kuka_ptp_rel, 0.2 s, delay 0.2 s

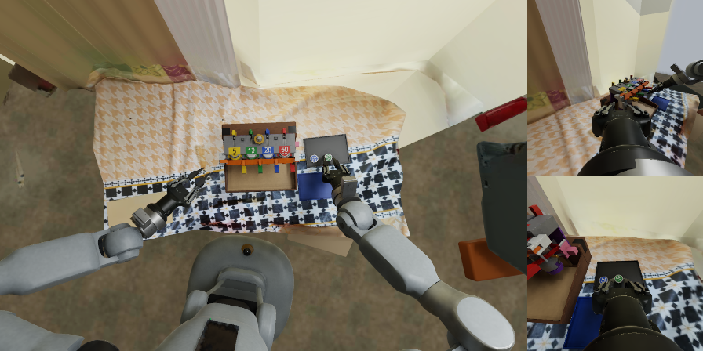R joints 7 35 -86 96 95 -4 25, 575 -241 36, 68 18 -71, 26 -97 -1, 27. L joints -29 -10 119 -127 -64 -20 -24, 435 157 190, 78 -52 -35, -55 -83 0, 23. Camera 364 -40 1082, 10 2 -99, 18 -98 0

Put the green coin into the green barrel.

R: PTP_REL {A1 1.06, A2 -3.51, A3 4.31, A4 9.62, A5 2.58, A6 -4.60, A7 7.17}
R: GRIP(0.0)
L: GRIP(22.2)
